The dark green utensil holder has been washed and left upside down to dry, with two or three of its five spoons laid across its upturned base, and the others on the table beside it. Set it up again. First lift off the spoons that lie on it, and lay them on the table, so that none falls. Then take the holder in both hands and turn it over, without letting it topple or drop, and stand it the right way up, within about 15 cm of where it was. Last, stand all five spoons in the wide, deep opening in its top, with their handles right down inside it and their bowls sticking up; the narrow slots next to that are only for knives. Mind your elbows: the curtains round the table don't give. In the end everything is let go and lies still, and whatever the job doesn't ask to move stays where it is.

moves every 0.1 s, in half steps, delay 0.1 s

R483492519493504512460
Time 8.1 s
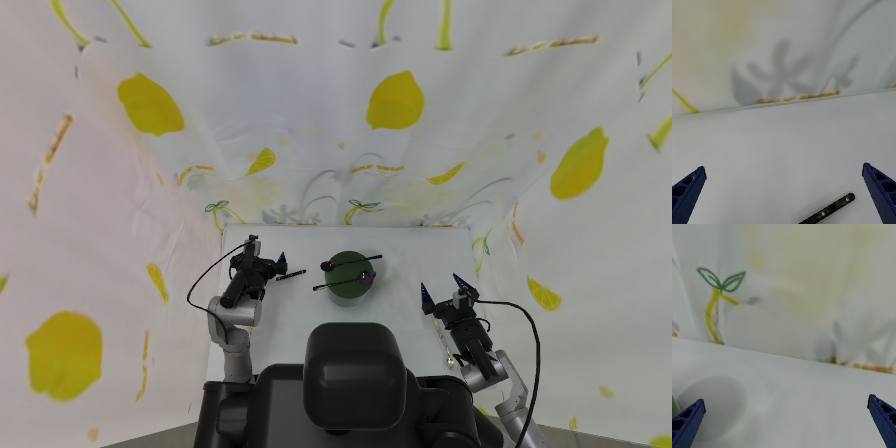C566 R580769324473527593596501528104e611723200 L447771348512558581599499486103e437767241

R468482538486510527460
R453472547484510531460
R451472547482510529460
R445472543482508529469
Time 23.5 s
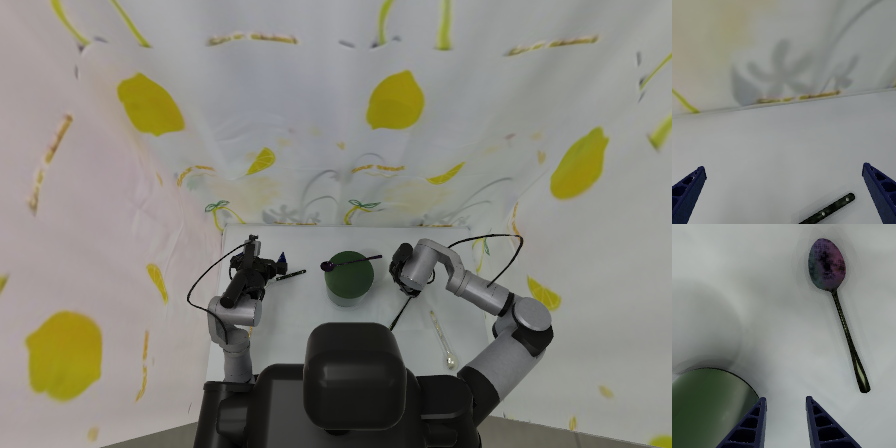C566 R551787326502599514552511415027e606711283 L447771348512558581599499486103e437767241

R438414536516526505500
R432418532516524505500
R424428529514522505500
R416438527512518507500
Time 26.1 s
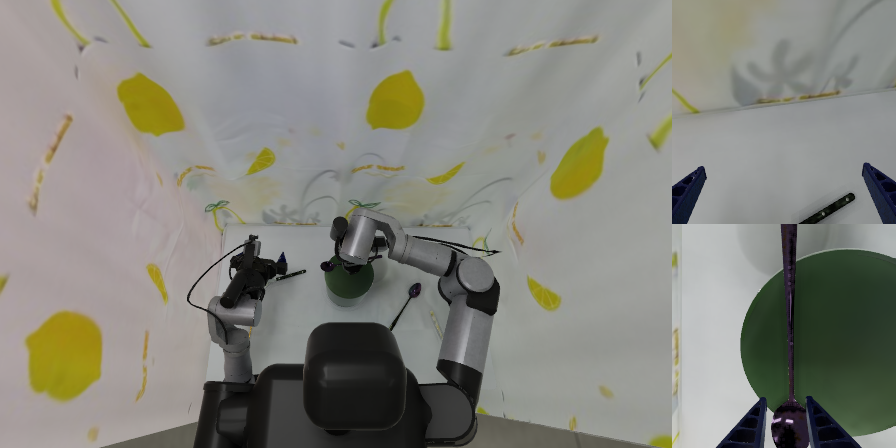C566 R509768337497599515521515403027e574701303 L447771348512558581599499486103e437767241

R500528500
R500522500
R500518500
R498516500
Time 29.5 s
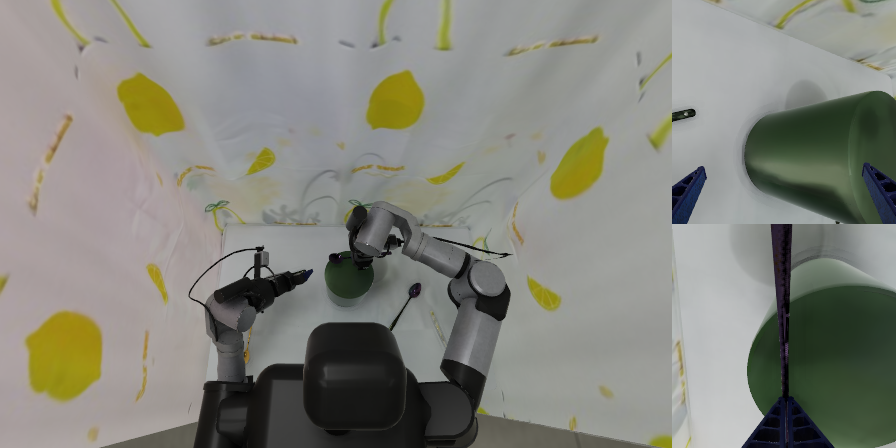C566 R519768342490599509511510401004e583702300 L475776329554563556575434503103e432766239

R541504519499512510497 L515504485489494485500
R552510523497516514497 L519506483485490479500e483496483
R554512523497516510497 L517506485485492483500e469492484
R547516521497514508497 L513510485485492485500
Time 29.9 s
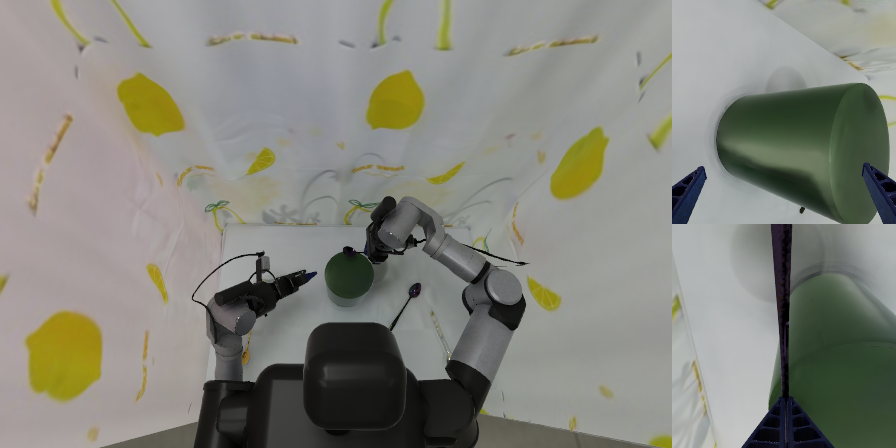C566 R528770345484598509501509400004e591704296 L478777326558562553566426513103e430766236

R555522523497516510497 L517508485483488479500
R551520519498514508497 L513508489487490483500e483494481
R547524515500514506497 L511508491487490483500e471492482
R549534515500516506497 L511514487483490481500
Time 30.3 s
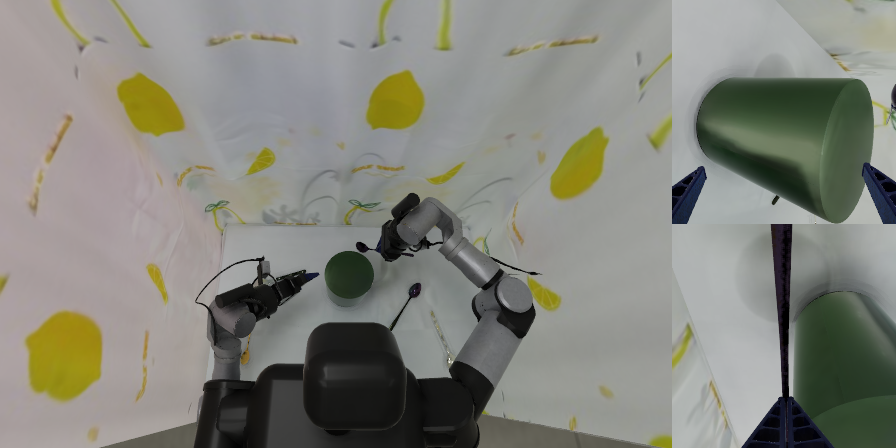C566 R537775349478597509491507401004e597707292 L482777324563559552554420526103e428765233

R545530511498514504497e521524481 L509512491487492485500
R541534510500514502497e517524481 L508510496487490483500e487496485
R543542509500516502497 L508510494483486477500e481492481
R538538506500512500497 L503514492485490485500
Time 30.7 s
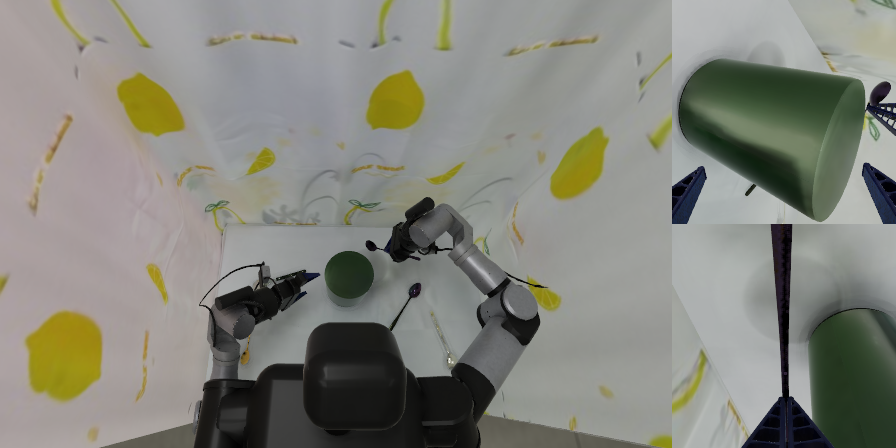C566 R545783351477597511480506402004e600711288 L484779322567555551539416538103e427765230

R538540504500512498497 L506514494485492485500
R540550504500514496497 L508512496483488479500
R538544502500512496497 L502510498487490483500e485494487
R534542500500512494497 L502510500487490483500e475490490
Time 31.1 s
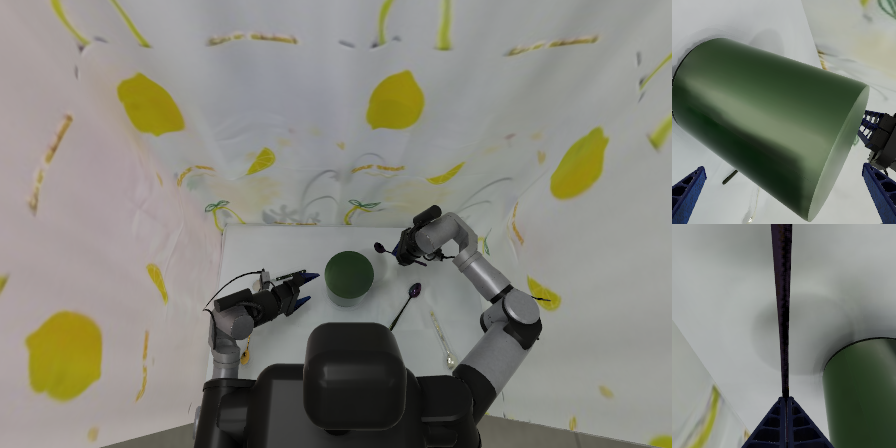C566 R552792351480597512472506404004e602714285 L485781322570551550526417549103e427765227

R542550501499516490497 L502516496481490481500
R534544500500512492497 L502514496485492483500
R530544500500510492497 L500512500485490483500
R536552502499514488497 L500512500481488479500e490496493
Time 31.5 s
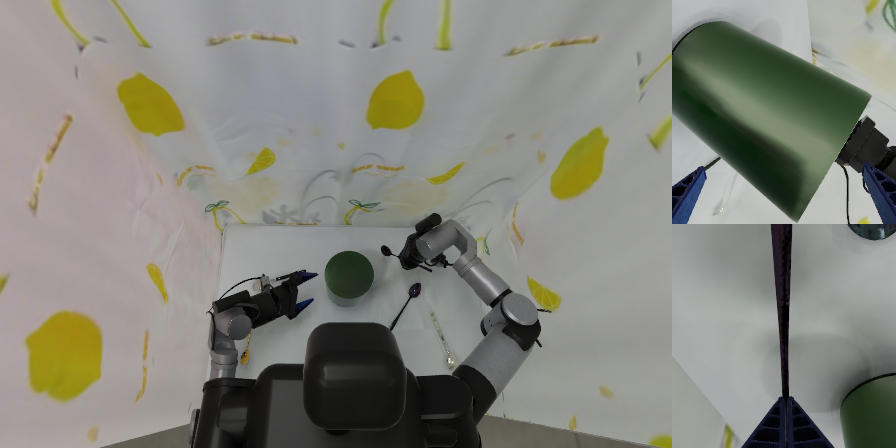C566 R559801351487598514464509407004e602717284 L485783321573548549512420559103e425764225

R532546498497512488497 L500510500485492483500e482492495
R530546498497510488497 L500514498485494485500
R534552502499514486497 L500514500481490479500
R526542498499510488497 L498510502485492483500
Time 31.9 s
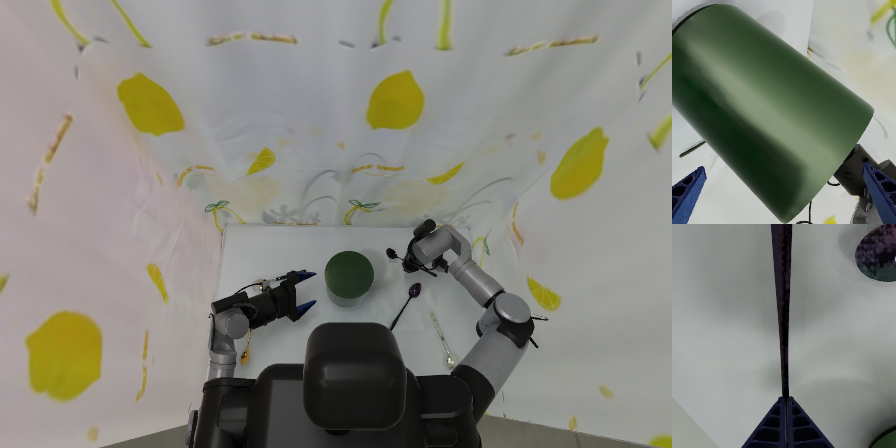C566 R566812351498599513456511411004e600721285 L486785321577543548497428569103e423763224

R520534499500506492497 L498510502485492485500e486494499
R518534503500506492497e484526501 L500508502485492485500e482494499
R518536501498506492497e482526501 L498512498485496487500
R510522501498506496497 L500508498489496491500
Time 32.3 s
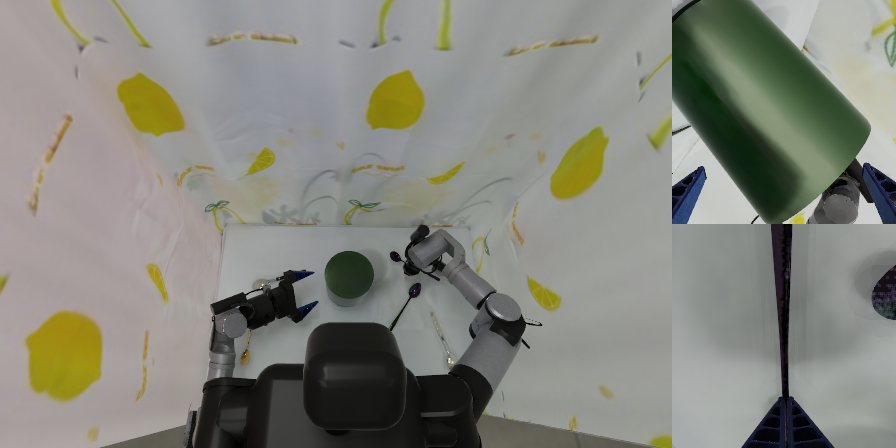C566 R569820351504599512453513413004e597725285 L486787321579539547486436576103e423763224

R510516503 L498506500492496493500
R506518502 L500504500491496491500
R506518500500500498497 L498504502491496491500e488496503
R504514502 L500504502494498492500e484494503
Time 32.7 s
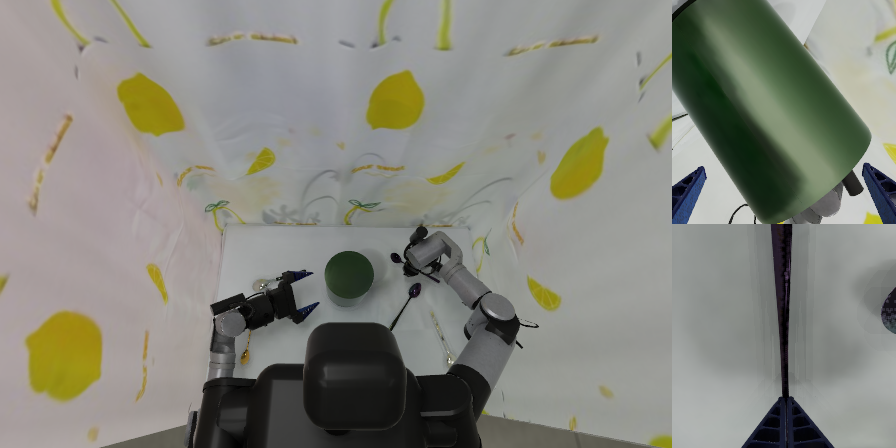C566 R570823351506599512452513414004e595727285 L486787322580537548480441579103e423763224

R502510502 L498506498494498496500
R504510502 L500504500494498496500
R504510502502502498497 L500504500494498494500
R504510502 L500502500494498494500
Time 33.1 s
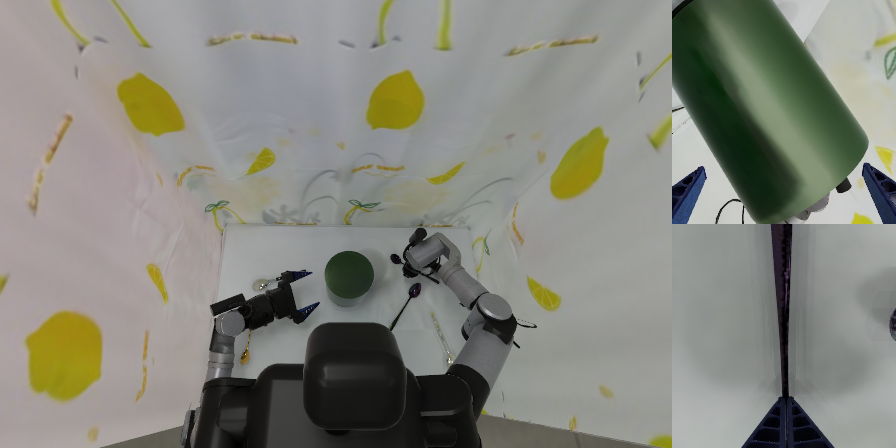C566 R571826351507599512451514414004e594728285 L486788321581536547477445581103e421762224

R502506500
hold
hold
hold
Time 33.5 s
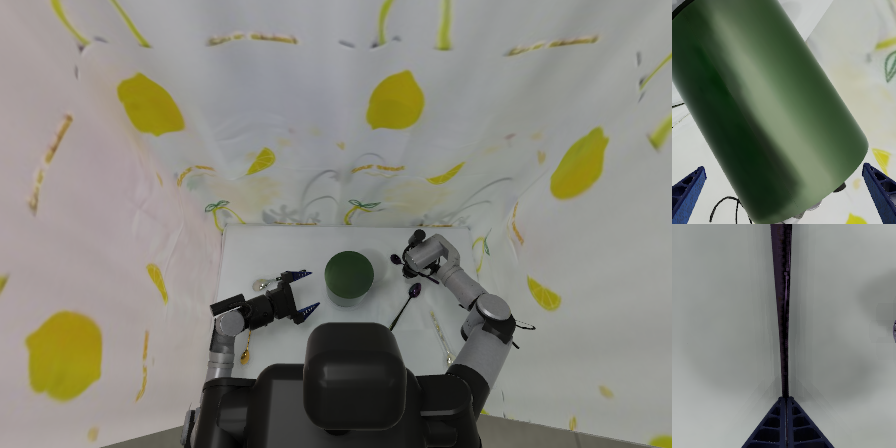C566 R571827351507599513451514414004e594729285 L486788321581536547476447581103e422763225

R502498502500500500524 L500502502489498491500
R502498502500500500524 L500504502479496483500
R500498502500500500517 L498506502477494481500
R500498498 L498506502477494481500
R496468496498502502500 L498508502475496482500
